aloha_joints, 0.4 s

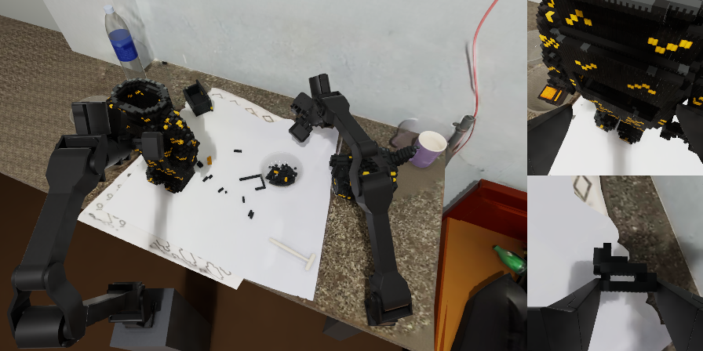R joints 13 143 132 -41 0 -37, 612 -167 103, 59 13 -79, 65 -67 37, 39. L joints 1 70 73 -43 0 1, 355 316 290, 77 1 -64, 1 -100 -1, 86. Camera -133 -1 861, 56 -1 -83, -1 -100 1
[0.016, 1.218, 1.279, -0.751, -0.003, 0.018, 1.00, 0.233, 2.504, 2.306, -0.723, 0.005, -0.648, 0.45]

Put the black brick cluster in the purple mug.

[0.016, 1.218, 1.279, -0.751, -0.003, 0.018, 1.00, -0.148, 2.424, 2.301, -0.751, 0.133, -1.020, 0.36]
